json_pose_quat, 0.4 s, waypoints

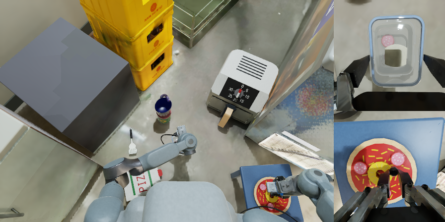R 145 -446 303, -1 10 -99, 99 11 0, 16. L 408 -35 80, 21 6 -98, 28 -96 0, 91. Camera 74 31 1449, 37 2 -93, 2 -100 -1
{"right": {"position": [0.145, -0.446, 0.303], "rotation": [0.038, -0.668, -0.743, -0.035], "gripper": 0.016}, "left": {"position": [0.408, -0.035, 0.080], "rotation": [0.014, -0.984, -0.140, -0.111], "gripper": 0.091}}

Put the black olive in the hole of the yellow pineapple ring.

{"right": {"position": [0.127, -0.466, 0.300], "rotation": [0.035, -0.677, -0.734, -0.031], "gripper": 0.013}, "left": {"position": [0.406, -0.035, 0.079], "rotation": [0.016, -0.984, -0.141, -0.110], "gripper": 0.051}}
